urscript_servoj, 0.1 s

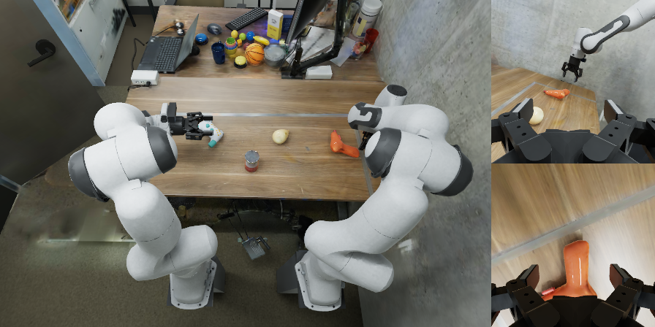R joints -33 21 10 -120 -9 140 50, 537 -488 124, -1 -3 -100, -93 37 -1, 85. L joints 18 14 4 -129 -74 83 84, 492 183 290, 10 -99 -9, -96 -12 26, 85. Camera -125 44 1156, 46 0 -89, 1 -100 1
servoj([-0.5822, 0.3674, 0.1697, -2.0860, -0.1487, 2.4473, 0.8656]) # right
rq_move(1) # right
servoj([0.3199, 0.2373, 0.0734, -2.2588, -1.2926, 1.4559, 1.4740]) # left
rq_move(1) # left

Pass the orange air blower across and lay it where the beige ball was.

servoj([-0.6051, 0.2943, 0.1939, -2.0937, -0.0816, 2.3799, 0.8066]) # right
rq_move(0) # right
